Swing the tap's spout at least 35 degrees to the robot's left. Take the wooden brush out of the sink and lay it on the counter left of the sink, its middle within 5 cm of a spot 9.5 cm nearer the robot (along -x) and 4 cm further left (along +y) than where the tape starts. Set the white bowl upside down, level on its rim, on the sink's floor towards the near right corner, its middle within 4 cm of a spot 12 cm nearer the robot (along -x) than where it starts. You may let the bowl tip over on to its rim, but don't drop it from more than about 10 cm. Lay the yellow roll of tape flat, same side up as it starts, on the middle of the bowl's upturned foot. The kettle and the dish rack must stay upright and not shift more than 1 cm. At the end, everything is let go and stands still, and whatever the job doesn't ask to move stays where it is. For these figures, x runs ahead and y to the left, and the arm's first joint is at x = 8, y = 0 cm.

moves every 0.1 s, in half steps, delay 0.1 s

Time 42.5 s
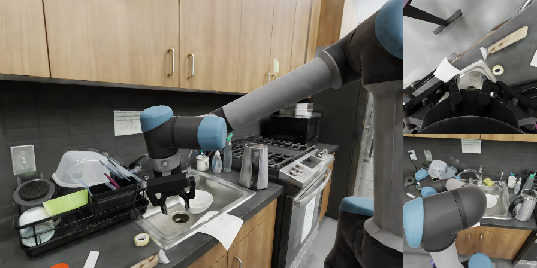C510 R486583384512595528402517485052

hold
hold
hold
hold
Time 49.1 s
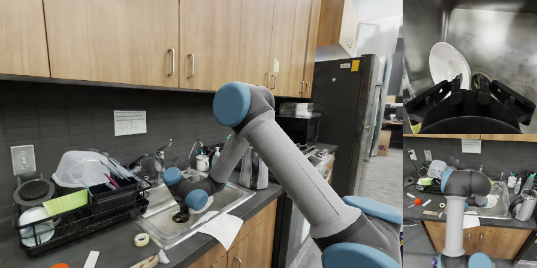C510 R492637473522582553468558425040

R502506506
R502506506
R502506506
R502508506
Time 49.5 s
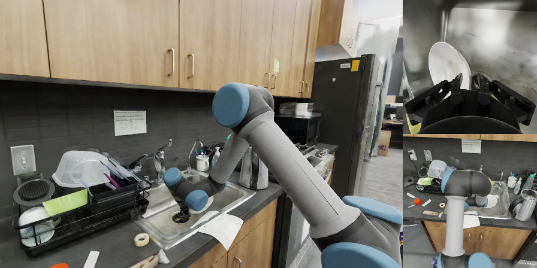C510 R493637474522582553468558425040

R502508506
R502508506
R502506506
R502506506
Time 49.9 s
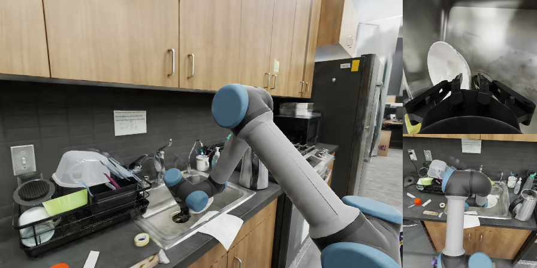C510 R493638474522582553468558425040

R502504504500500500460
R502502504500500500460
R502502502500500500460
hold
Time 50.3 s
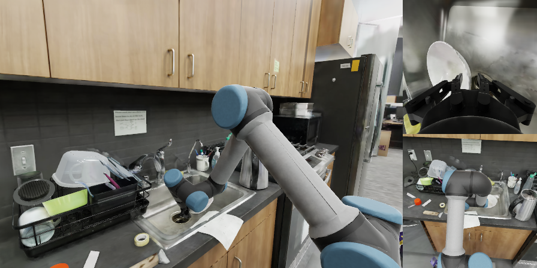C510 R493639474522582553468558425026

R500500502502500500474
R500500500502500500488
R500500500500500500493
R500502498500500500493
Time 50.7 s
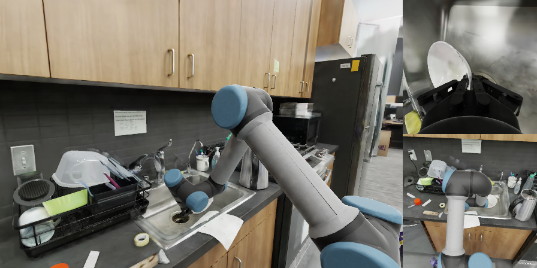C510 R493639475522581554468558425007

R500502498500500500493
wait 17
R502490498
R502478498
R502466498
R502456498
R502448500
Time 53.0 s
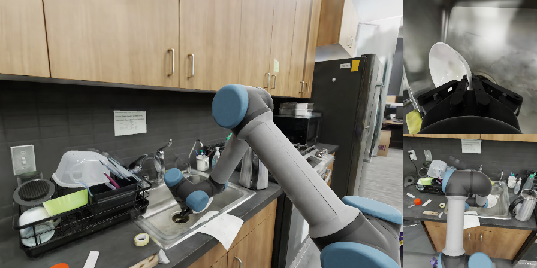C510 R493637475523582553468558425007

R500456500
R504454504
R506452506
R510448508
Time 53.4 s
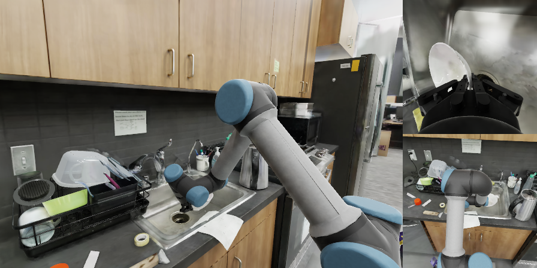C510 R493633475523582553469558425007

R512444507
R512444507
R512442507
R512444507
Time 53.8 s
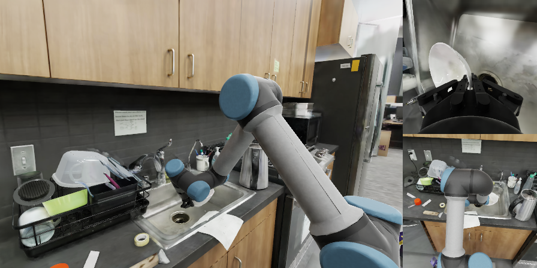C510 R495627475523582553469558425007

R514446509
R517446511
R519446511
R521446511
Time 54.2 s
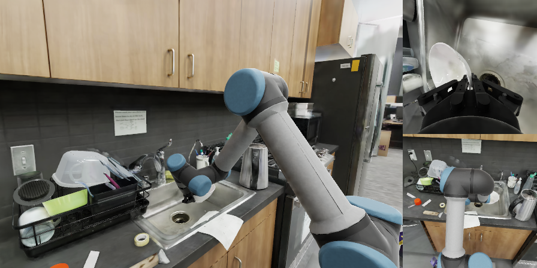C510 R496623476523582553469558425007

R523446513
R523446513
R523446511
R521446511
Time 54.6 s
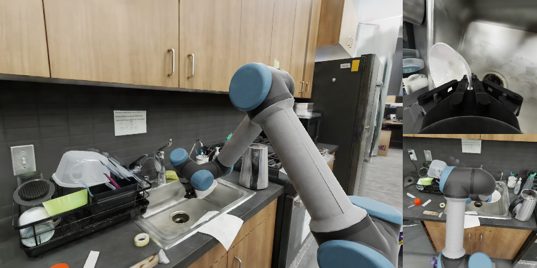C510 R499617477523582553469558425007

R521446511
R523446511
R523446513
R523446513
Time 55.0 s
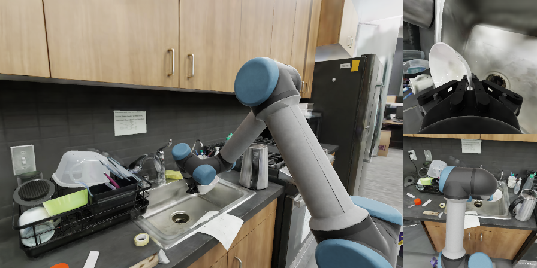C510 R501611479523582553469558425007

R518456509
R512468507507522516493
R508478504513546529493
R504484502522576549493
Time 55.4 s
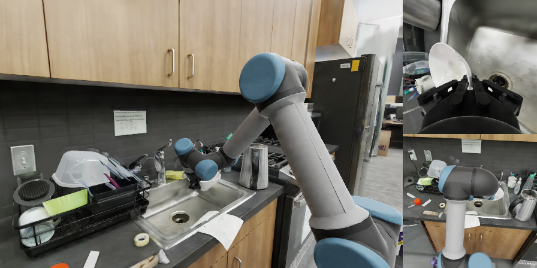C510 R503608480522582553466558426007

R504486502527598565493
R502488502532614575493
R502488502536622580493
R500488502536626582493
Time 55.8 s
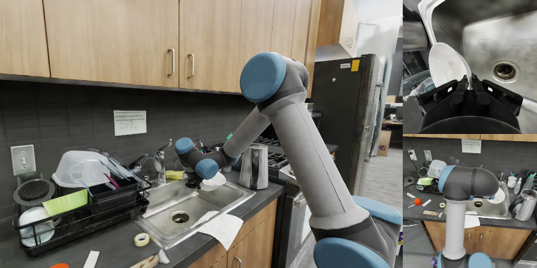C510 R503608479523582553425549456007

R500488502538628584493
R500488502538628584493
R500488502538628584493
R500488502538628584493
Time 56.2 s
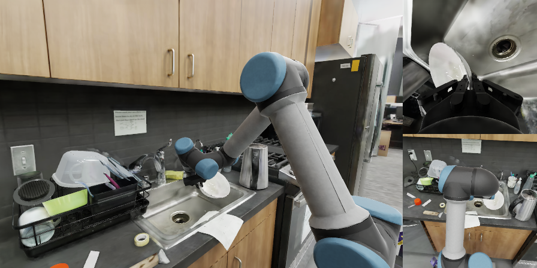C510 R503608480523582553403521510007

R500488502538628584493
R500490502538628584493
R500490502538628584493
R500490502536630584493
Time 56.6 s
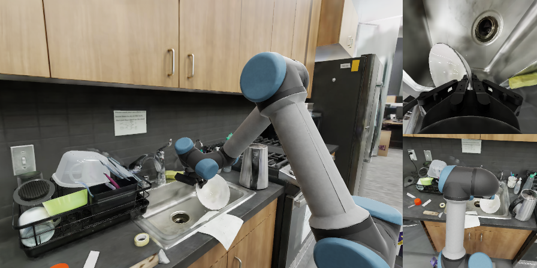C510 R503607480523582553421483559007

R500490502536630584493
R500490502536630586493
R500490502538630586493
R500488502536620580493
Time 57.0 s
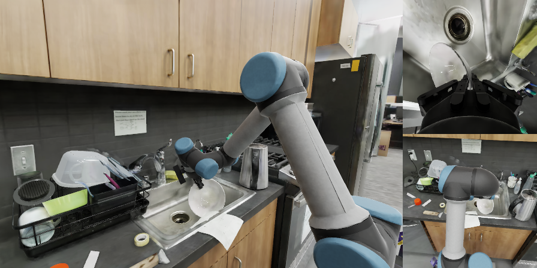C510 R503608480523582553474453584007

R500488502534612575493
R512488501534584550493
R526486501535562526493
R534486500536542506493
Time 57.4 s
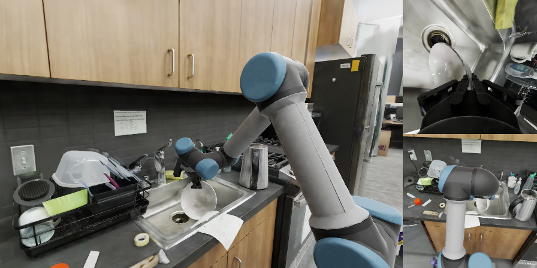C510 R504607480524581554524441577007

R542488498536530492493
R546488496537522486493
R546490494535518482493
R546490494535518480493
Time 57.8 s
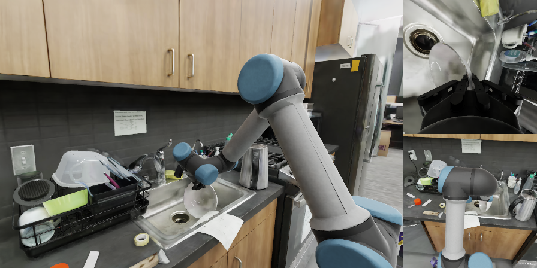C510 R509606480533571562531430564007

R548490494535518480493
R546490494535518480493
R546490494535516480493
R544490494535516480493
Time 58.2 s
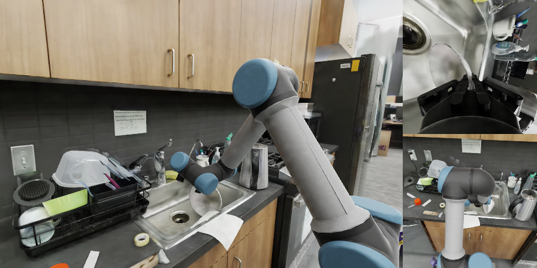C510 R515606480544559568529419551007

R542490494533516480493
R534492494527512485493
R532492495525512487493
R530492495523510487493
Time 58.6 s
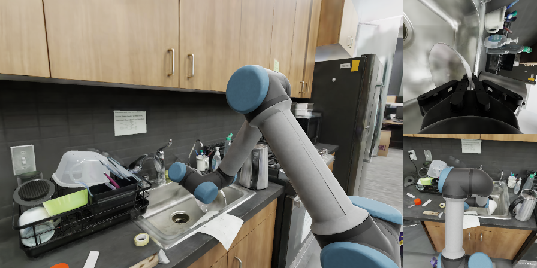C510 R519605479551548571526412540007

R528494495521510487493
R526494495520510489493
R524494495520508489493
R520494495516508491493
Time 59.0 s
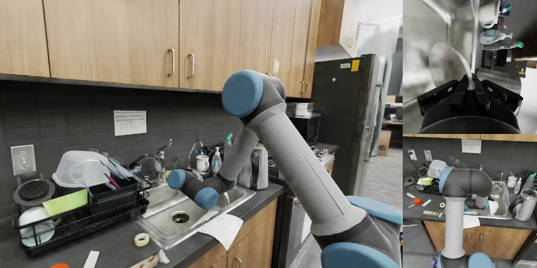C510 R523605479557538573522407530007

R518498497512506493493
R514500497510504496493
R512504497506502496493
R510506500506502496493
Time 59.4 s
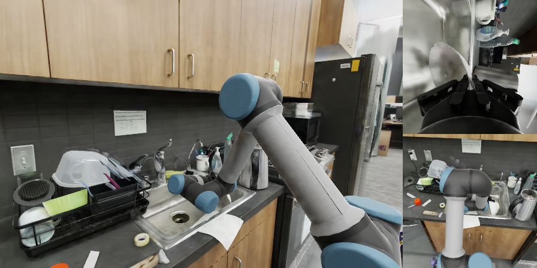C510 R525605479560533573520406526007

R508506500
R508504500
R508504502
R508502502
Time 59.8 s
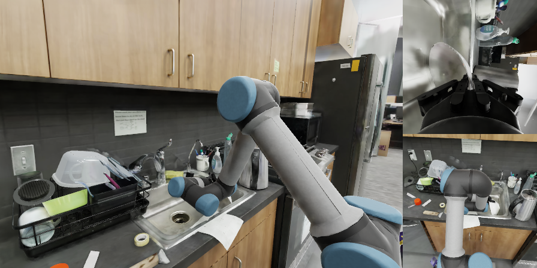C510 R526606479561531573519405524007

R506502502
R506502502
R506502502
R506502502
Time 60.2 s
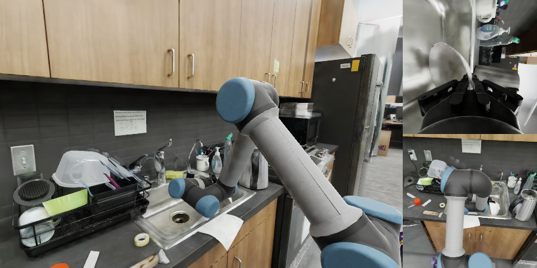C510 R527607479561531573519405524007

R506504502
R504504500
R504504500
R504504500
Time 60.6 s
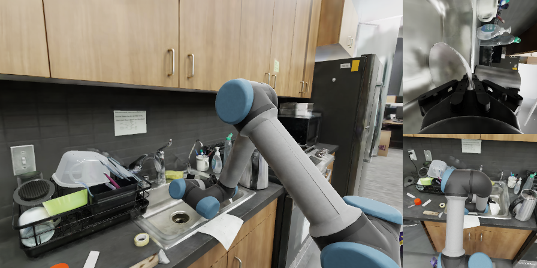C510 R527608479561531573519405524007

R502504500
hold
hold
hold
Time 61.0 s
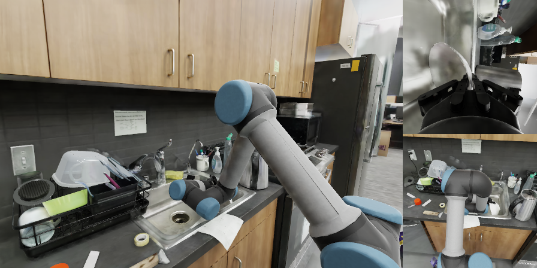C510 R527609479561530573519405524007

hold
hold
R502500500
R502502500
R502504500
R502504500
R500504500
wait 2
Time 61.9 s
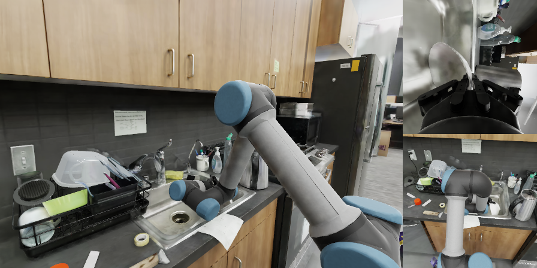C510 R527609479561530573519405523007

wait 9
R498502498498500502514
R496500494496500504508
R489502486483500513514
R483502479471500523514
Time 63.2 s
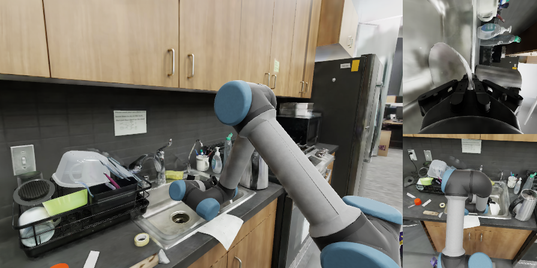C510 R527609479561531573520405524015

R477500473461500532512
R474500467456500536512
R472500463454500538513
R470500459452500540512
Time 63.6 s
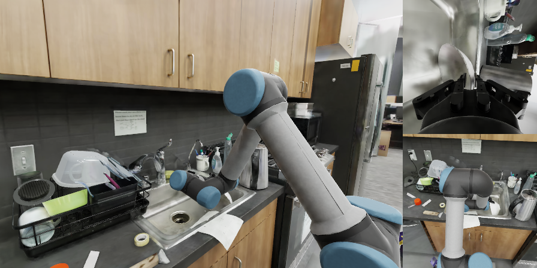C510 R525610476556547568530412536024

R468502457458500536512
R468504457463500532512
R468504459471500525507
R468506459475500521506
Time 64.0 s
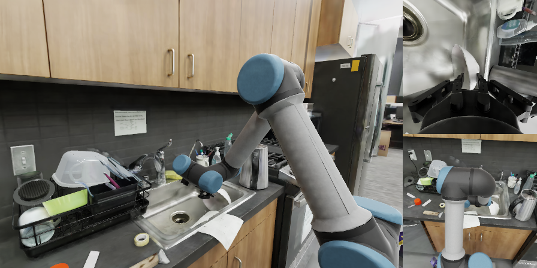C510 R521610471547568556543427552038

R468506461479500517500
R468504463481500517500
R470504465483500515500
R473498469483500517500
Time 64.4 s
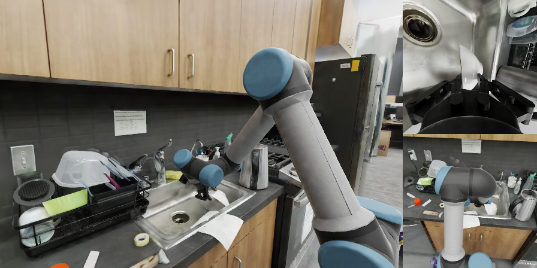C510 R517612467542576550548435558039

R475492471481500519500
R475480475481500517500
R477470477481500517500
R479460479483500517500
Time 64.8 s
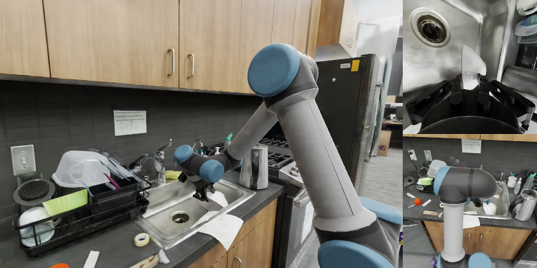C510 R515612464538581544552442563039

R483462483487500513500
R485458487485500515521
R488456491481498517521
R490458492483498517521
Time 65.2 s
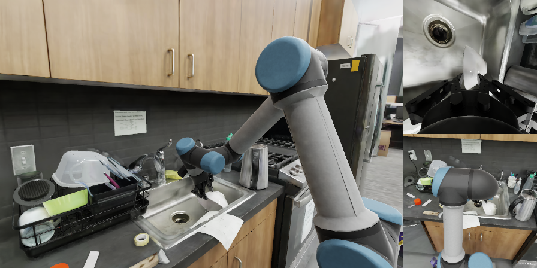C510 R513607461532587538556450567039

R492466494487498513521
R494476496490500508508
R496484498494500506500
R498488500
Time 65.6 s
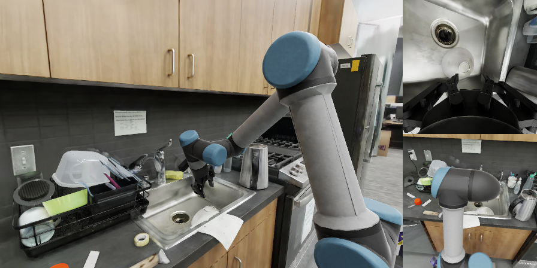C510 R512604460528590533558457569060

R498490500
R498492500
R498494500
R498496500
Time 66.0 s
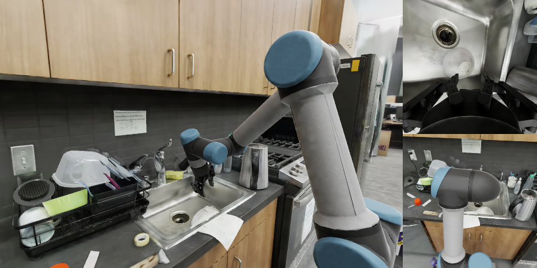C510 R512604460527591532558458570060

hold
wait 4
R485500489502500502500
R444500455503502512500
R385498403501504524500
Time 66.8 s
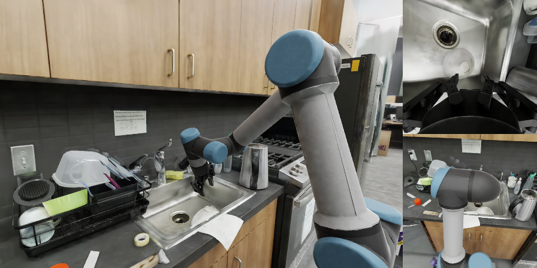C510 R511603460526591532559458570060

R324496338498506540500
R345496355498504536500
R317492302492506544500
R365492346494504532500
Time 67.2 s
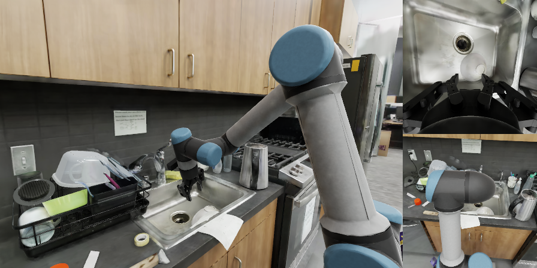C510 R493603444514594532565467568060

R342486295488506539500
R334482251482506543500
R366484290484504535500
R371480266480504537500
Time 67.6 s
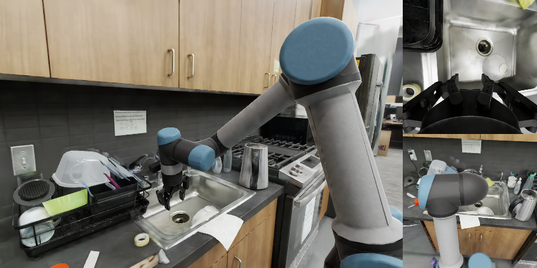C510 R474601419499596527571482568060

R391480275477504531500
R413482306481504527500
R439486357485504519500
R464490410490502510500
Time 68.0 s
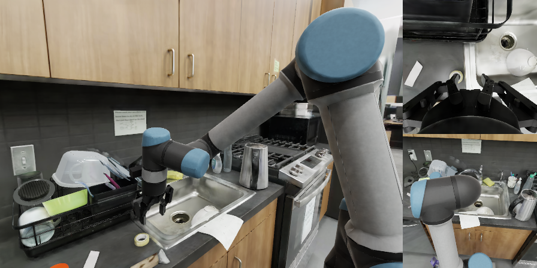C510 R462599395487597519574496567060

R482494451494500506500
R491496474
R495496486
R498498492
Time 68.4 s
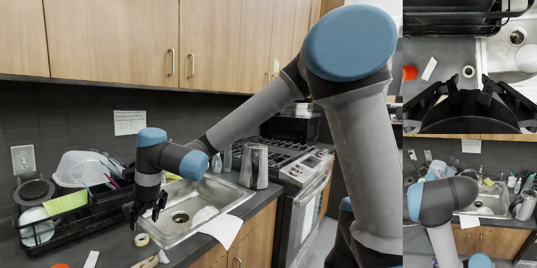C510 R460599389485597517574500567060

R498498494
hold
hold
hold
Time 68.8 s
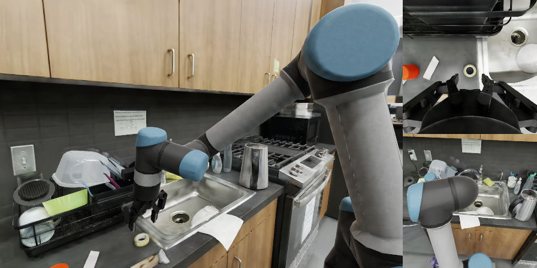C510 R460598389485597516574500567060

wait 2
R500512504
R498522504
R496530506
R496536506
R498540506
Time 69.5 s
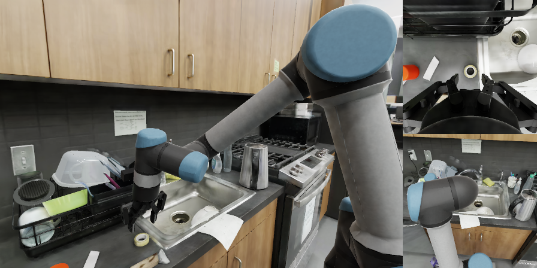C510 R459600389484597517574501568060

R498538506
R500538506
R502530506
R502530506
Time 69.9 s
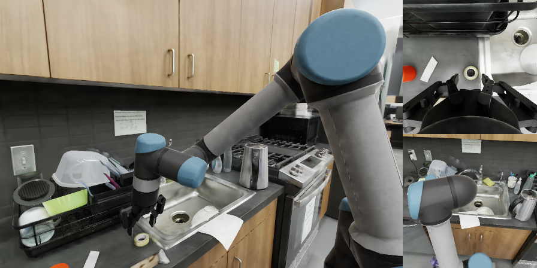C510 R458603389484597517574501568060

R502528506
R502528506
R502526506
R502526506
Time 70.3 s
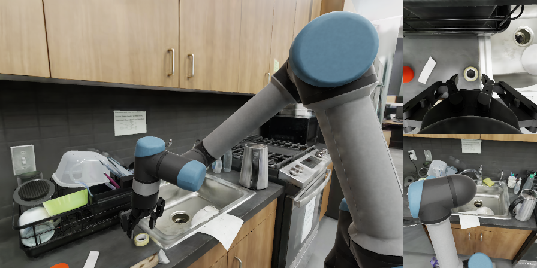C510 R458605389484597517574501568060

R504524506
R504524506
R504522506
R504520504
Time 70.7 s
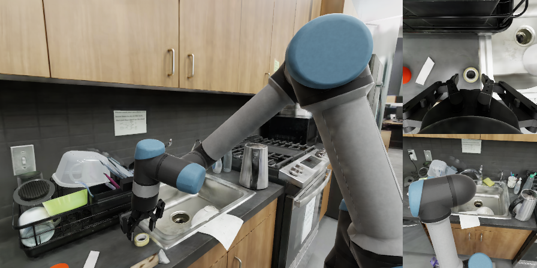C510 R458607390484597517574501568060

R504520504
R504518504
R504518504
R504518504
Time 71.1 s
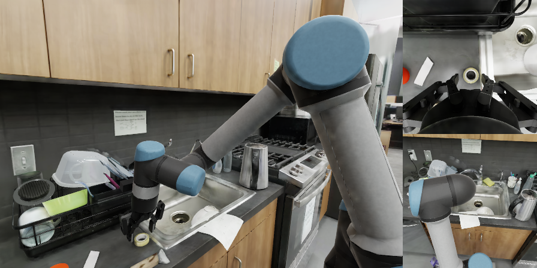C510 R457608390484597517574501568060

R504518504
R504518504
R504518504
R504518506
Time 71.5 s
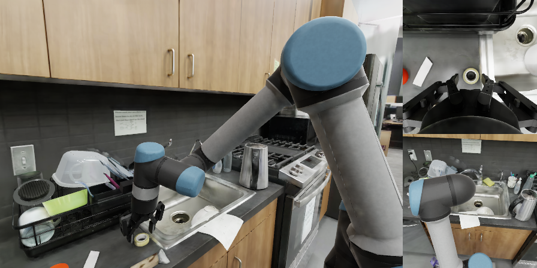C510 R457609390484597517574501568060

R504518506
R504518506
R504518504
R504516504500502498460
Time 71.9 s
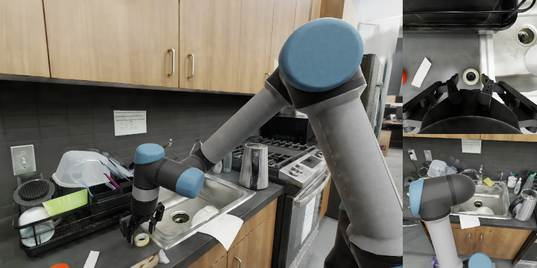C510 R457610390484597517574501568060

R506514502500502498460
R506512502500502498460
R506510502
R506510502500500498460
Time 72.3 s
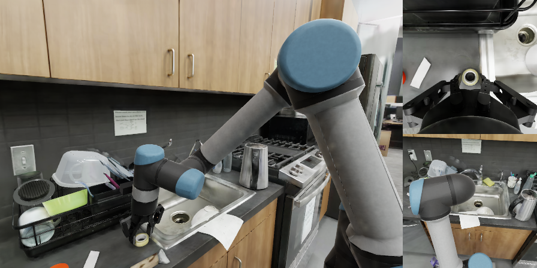C510 R457611391484597517574501567044

R506506502500500498460
R506506502500500498460
R506506502500500498460
R506506502
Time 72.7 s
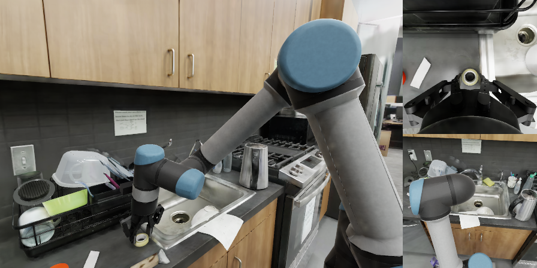C510 R457611391484597517574500567042

R506506502
R506506500
R506506500
R506506500
R506506500
R506506500
R506506500
R506506500
R506506500
R506506500
R506506500
R506506500
R506506500
R506506500
R506506500
R506506500
R517468517
R542398544
R555360556
R548374550
R536408534
R521446519
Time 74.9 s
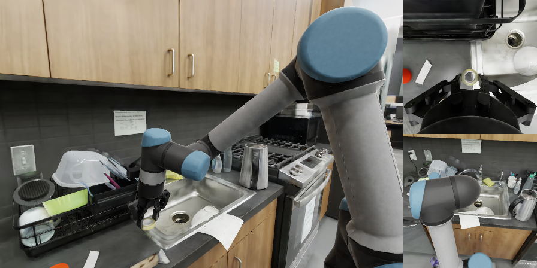C510 R463597396485597517574500567042

R511472512
R504486506
hold
R496504498
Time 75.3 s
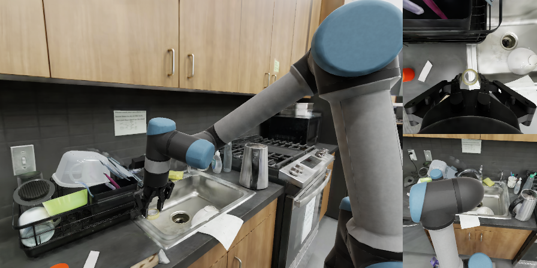C510 R465592398485597517574500567042

R494508496
R494508496
R496510496
R496508496
